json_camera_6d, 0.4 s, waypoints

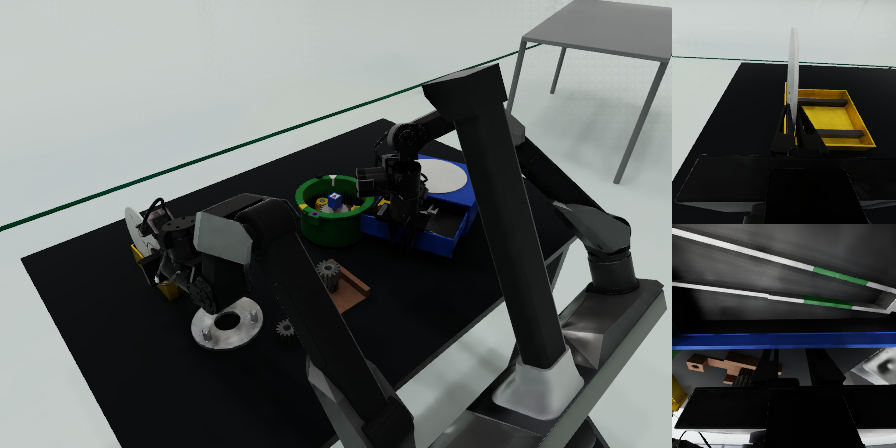R 143 43 1030, 3 77 63, 89 26 -37, 28. L -347 52 911, -66 -21 72, 73 -41 55, 4. Camera 694, 0 -81 -59
{"right": {"position": [0.143, 0.043, 1.030], "rotation": [0.451, -0.575, 0.683, 0.892, 0.264, -0.367], "gripper": 0.028}, "left": {"position": [-0.347, 0.052, 0.911], "rotation": [-0.178, -0.888, -0.424, 0.729, -0.408, 0.549], "gripper": 0.004}}

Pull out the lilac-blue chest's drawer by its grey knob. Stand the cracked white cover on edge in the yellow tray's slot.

{"right": {"position": [0.143, 0.043, 1.030], "rotation": [0.451, -0.574, 0.683, 0.892, 0.265, -0.366], "gripper": 0.028}, "left": {"position": [-0.347, 0.054, 0.913], "rotation": [-0.179, -0.894, -0.411, 0.731, -0.401, 0.552], "gripper": 0.000}}
